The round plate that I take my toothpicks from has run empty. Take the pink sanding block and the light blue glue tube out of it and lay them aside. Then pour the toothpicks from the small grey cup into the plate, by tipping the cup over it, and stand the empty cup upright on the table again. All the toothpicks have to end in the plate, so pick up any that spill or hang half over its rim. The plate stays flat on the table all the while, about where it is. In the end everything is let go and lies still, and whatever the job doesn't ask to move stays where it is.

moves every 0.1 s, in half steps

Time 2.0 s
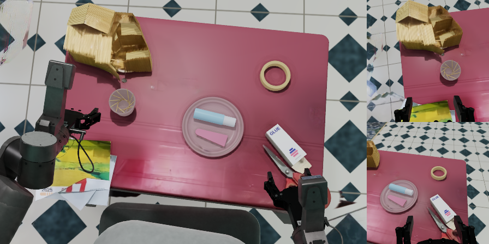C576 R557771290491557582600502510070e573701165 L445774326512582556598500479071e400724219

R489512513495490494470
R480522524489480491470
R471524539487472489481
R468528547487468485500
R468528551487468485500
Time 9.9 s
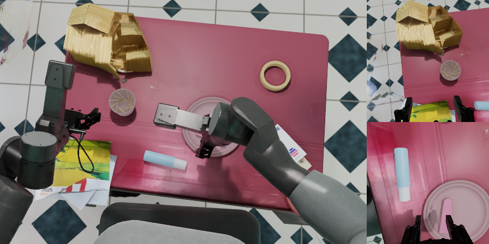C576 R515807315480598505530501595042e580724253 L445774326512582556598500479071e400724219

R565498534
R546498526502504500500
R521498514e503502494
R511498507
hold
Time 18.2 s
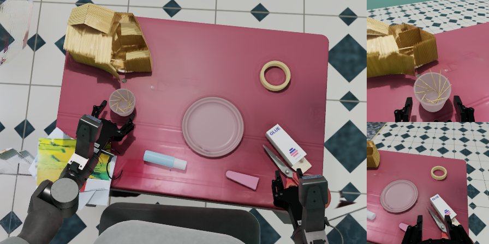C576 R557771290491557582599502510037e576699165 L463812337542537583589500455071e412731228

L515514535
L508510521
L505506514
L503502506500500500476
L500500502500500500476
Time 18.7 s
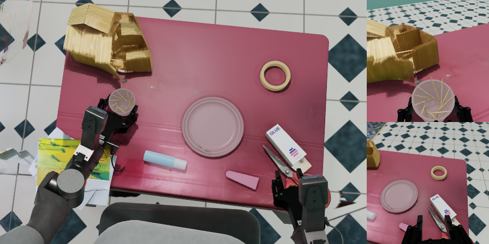C576 R557771290491557582599502510037e576699165 L465814341542537583589500455061e416732233

L500500500500500500486
L500500500500500500487
L500500500500500500487
L500500500500500500487
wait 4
L506470499500502504490
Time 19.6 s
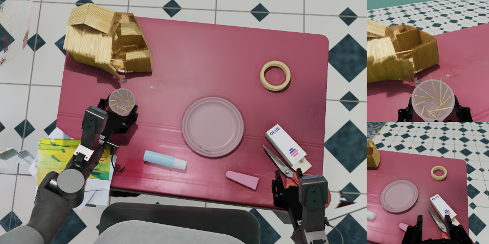C576 R557771290491557582599502510037e576699165 L465813341542537583589501455060e416732233

L512440499503504508490
L544444494509510515490
L573466488510514525490
L591482486510516527490
L596484492512516527490
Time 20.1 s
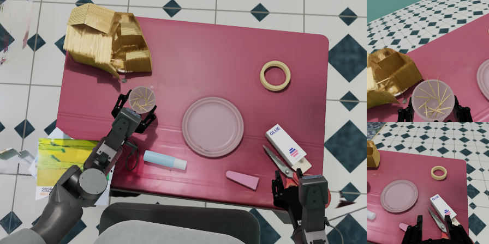C576 R557771290491557582599502510037e576699165 L480804339542540582582523447060e414732231

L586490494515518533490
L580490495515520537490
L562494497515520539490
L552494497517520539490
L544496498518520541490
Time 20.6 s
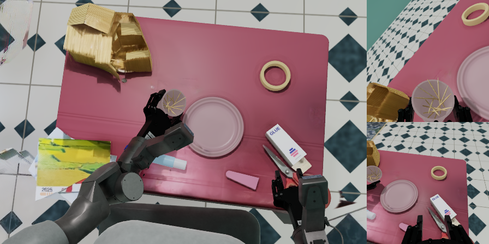C576 R557771290491557582599502510037e576699165 L496803338542543580556557440060e419733237

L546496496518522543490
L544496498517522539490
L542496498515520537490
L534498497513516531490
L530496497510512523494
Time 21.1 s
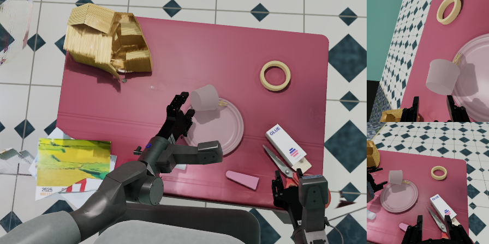C576 R557771290491557582599502510037e576699165 L506803337541546579523578442047e422733244

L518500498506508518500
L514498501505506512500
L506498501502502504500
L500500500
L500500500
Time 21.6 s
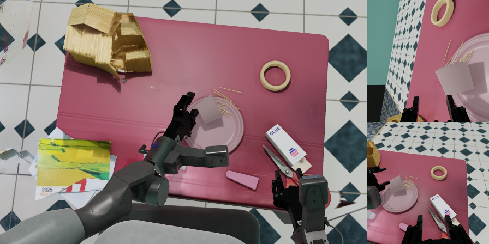C576 R557771290491557582599502510037e576700165 L508803337540547579516581444047e422733246

hold
hold
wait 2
R491508513494506505533 L471480490498498498500
R480516524487514511533 L444460483496494496500
R468518545484522520521 L424460481489482489523
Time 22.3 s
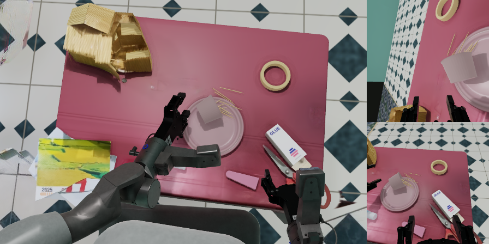C576 R554775292493564577600508502067e571705168 L501798335538548579521579442051e416731243

R461522556480526524505 L424464481482472479523
R457522562478526526500 L428472484478468476514
R457522564478528526500 L431476488478466478500
R460520566478528526500 L435478490478466478500
R457522564478528526500e428560595 L435478488476466476500
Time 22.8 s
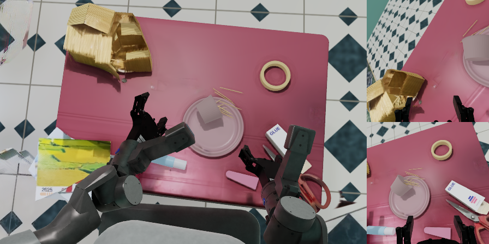C576 R544783304494579561592528473070e550723184 L484791331526558577553558438070e408729231

R460522566478528526500e435550600 L433478490478466476500
R457524564478526524500 L433478490478466478500
R459524564478528526500 L431480490478464478500
R455526562476528526500 L433476490478464478500
R465526561476526522500 L435476490478466478500
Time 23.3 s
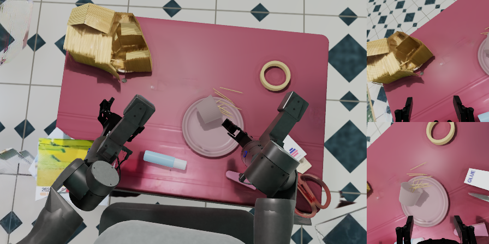C576 R533792317487589543574537444070e538732209 L468787328516570570581531450070e408728220

R461524564476524524500 L435476492478466476500
R463524561476524524500e515510603 L433478492478464478500
R465524559476526522500e517504599 L433478492480464478500
R474522548479520516500 L443480493482470481500
R478516542485516513500 L451484494485476485500
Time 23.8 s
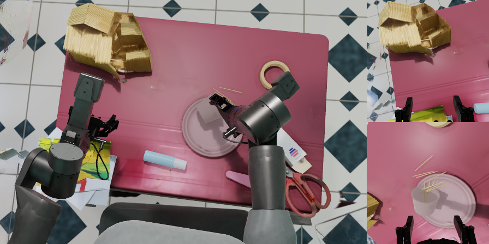C576 R524799329476593527552536422070e540733231 L453782325513580559596506472070e414729213

R483510530489512511500 L468488499491484489500
R490508521493508507500e525498534 L476492500495488492500
R497502512496504502500e526502518 L488496497496494496500
R506502503 L494498499e492498503
Le490498503
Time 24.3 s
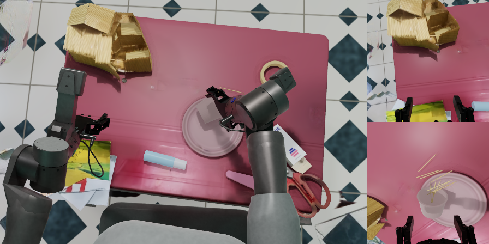C576 R522800332473593524546534418070e543733237 L449781325513582556598500478070e416729212

L498498504
hold
hold
hold
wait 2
R499522506498496504500
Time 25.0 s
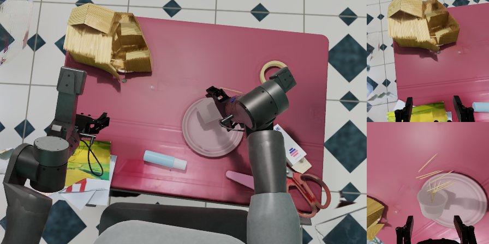C576 R521801333473593524546535418070e543733238 L449780325512582556598500478070e416729213

R495542514497492508500
R495552514496494504500
R489548513e539496531
R487540509e540496525
R499536506
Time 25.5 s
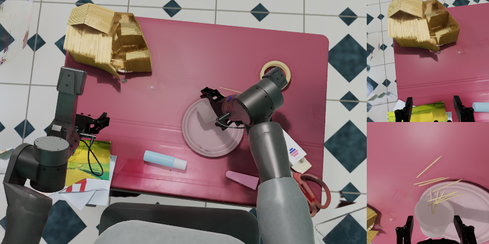C576 R519812336469593522548535419070e550732245 L449780325512582556598500478070e416729213

R496522504
R494512503
R496504502500500500477e521498508
R496500502500500500477e521498506
R506500501500500498486
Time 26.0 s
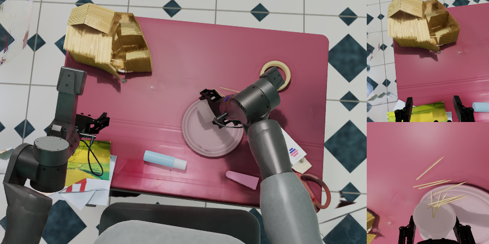C576 R518814336470593521548534419060e552731247 L449780325512582556598500478070e416729213

R502500500500500500488
R500500500500500500488
R500500500500500500488
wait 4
R497490494
R495478490
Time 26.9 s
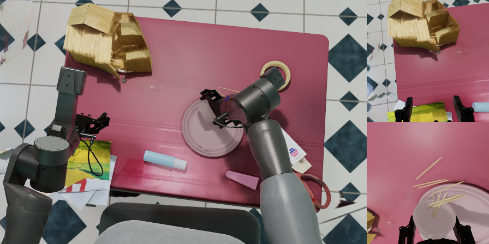C576 R518813336470593521548534419060e553731246 L449780325512582556598500478070e416729213

R488478479500500504490
R483484469501498506490e526508472
R480494460e533508469
R488498459500496502490
R480498458500496504490
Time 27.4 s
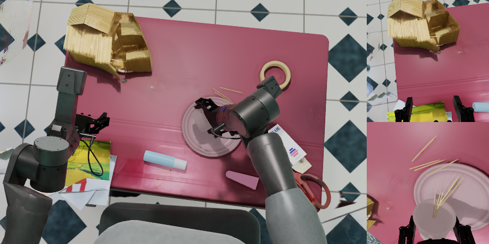C576 R514809328466592521548536420060e557733240 L449780325512582556598500478070e416729213

R482498457500496504490
R483498463e522504474
R485500469498498504490e528502481
R494500482
R497500492
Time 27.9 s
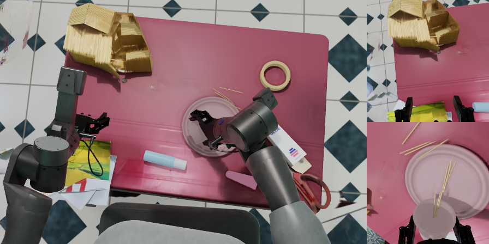C576 R512809322464591520548537421060e560734235 L449780325512582556598500478070e416729213

hold
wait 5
R502498502497500506490
R504498502493500513490
R513498507491500515490
R511498509491500515490
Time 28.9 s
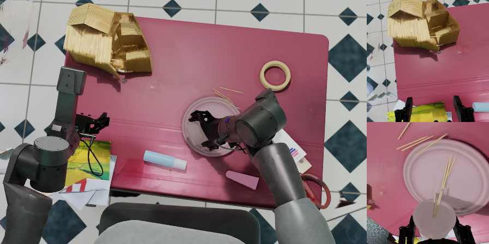C576 R511809321454588515545537419060e562734236 L449780325512582556598500478070e416729213

R513496509491502515490e526492526
R511496507489502515490e529490528
R517500509491500513490
R511498509491500515490
R509496507491500515490
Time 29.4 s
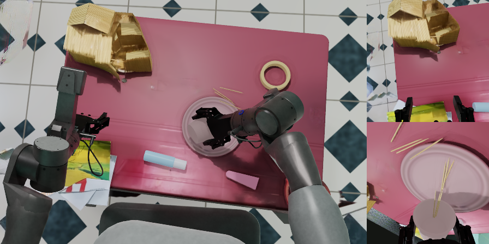C576 R512808322442581508539536415060e565732242 L449780325512582556598500478070e416729213

R505496506491500515490
R496496500491502513490
R488498495493502511490
R486496497499500506490
R488498497498500504490
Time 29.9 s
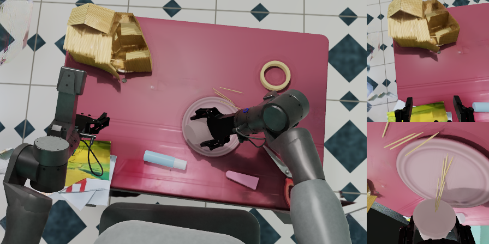C576 R510807321435576504535535413060e565731244 L449780325512582556598500478070e416729213

R488496495497500506490
R487498493497500506490
R492500497
R490498497498500504490
R487498493497500506490
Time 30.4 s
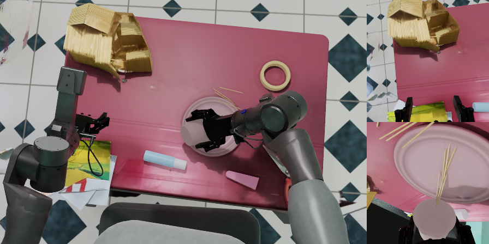C576 R507807319431573502534535412060e564731244 L449780325512582556598500478070e416729213

R487500491496500504490
R493500495
hold
hold
hold
hold
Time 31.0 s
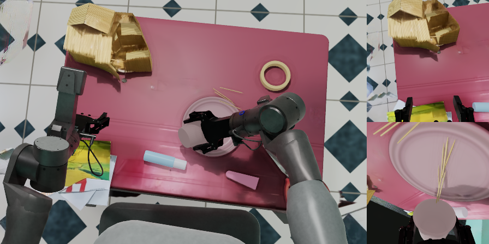C576 R506807318430572501533534412060e563731244 L449780325512582556598500478070e416729213

R492496497
R481494492
R479494492504496500490
R483494493510494497490
R486488505525490490490
